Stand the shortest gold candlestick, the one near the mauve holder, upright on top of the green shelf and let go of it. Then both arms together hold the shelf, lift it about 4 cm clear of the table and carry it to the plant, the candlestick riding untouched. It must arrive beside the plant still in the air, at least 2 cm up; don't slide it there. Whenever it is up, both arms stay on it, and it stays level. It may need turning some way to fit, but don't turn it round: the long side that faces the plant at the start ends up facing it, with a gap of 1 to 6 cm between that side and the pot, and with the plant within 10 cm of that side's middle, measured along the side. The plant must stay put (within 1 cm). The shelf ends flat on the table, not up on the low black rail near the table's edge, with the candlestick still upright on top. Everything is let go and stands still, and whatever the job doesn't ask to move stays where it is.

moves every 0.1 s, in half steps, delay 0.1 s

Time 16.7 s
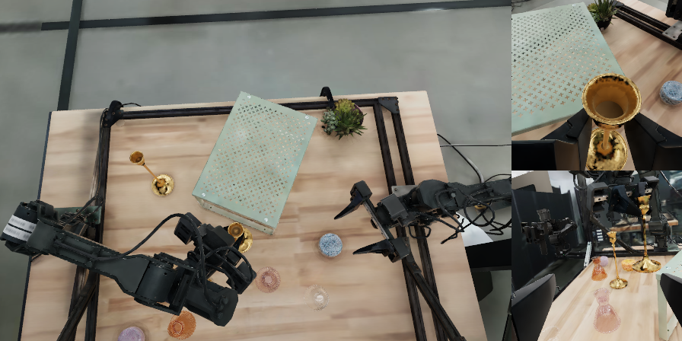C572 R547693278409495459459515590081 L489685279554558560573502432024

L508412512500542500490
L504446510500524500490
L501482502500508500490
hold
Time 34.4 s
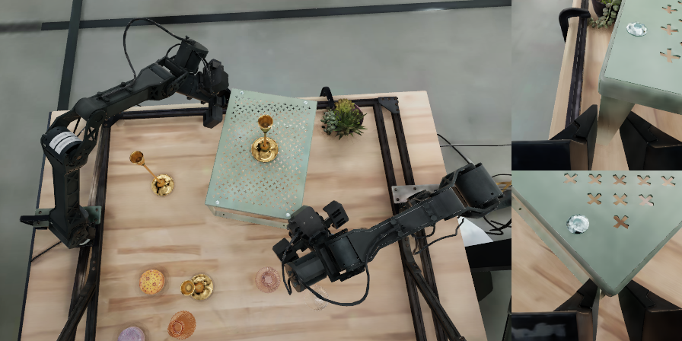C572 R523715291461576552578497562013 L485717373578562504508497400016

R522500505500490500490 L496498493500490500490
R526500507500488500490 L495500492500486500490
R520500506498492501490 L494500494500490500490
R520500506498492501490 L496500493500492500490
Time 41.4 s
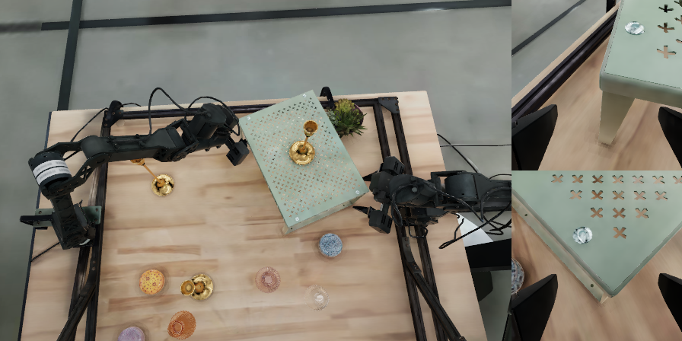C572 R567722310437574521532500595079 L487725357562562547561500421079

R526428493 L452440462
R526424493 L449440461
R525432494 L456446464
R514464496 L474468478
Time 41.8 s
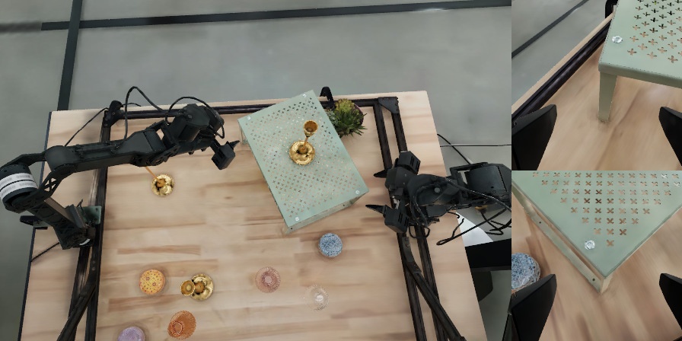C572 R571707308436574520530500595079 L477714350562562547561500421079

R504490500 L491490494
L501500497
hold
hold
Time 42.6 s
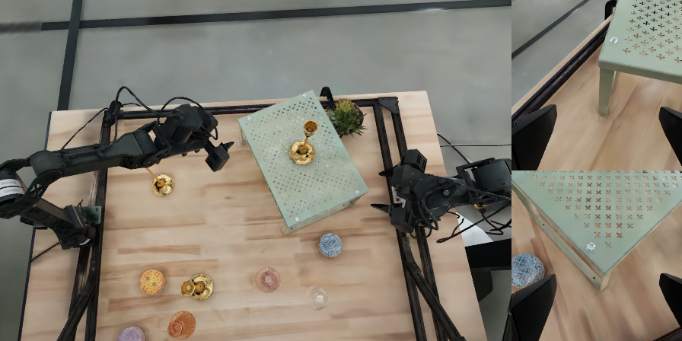C572 R572706308436574520531501595079 L476712349562562547561500421079

hold
hold
hold
hold
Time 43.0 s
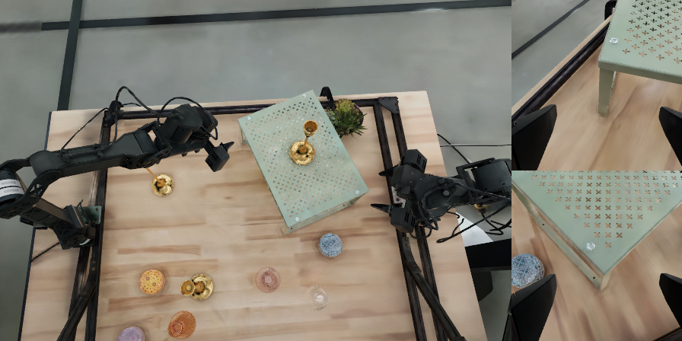C572 R572706308436574520531501595079 L476712349562562547561500421079

hold
hold
hold
hold
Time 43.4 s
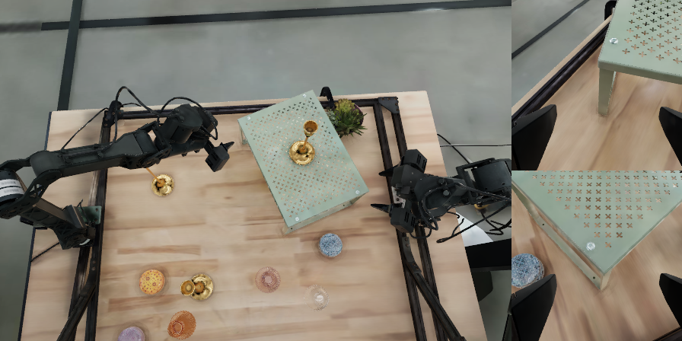C572 R572706308436574520531501595079 L476712349562562547561500421079

done
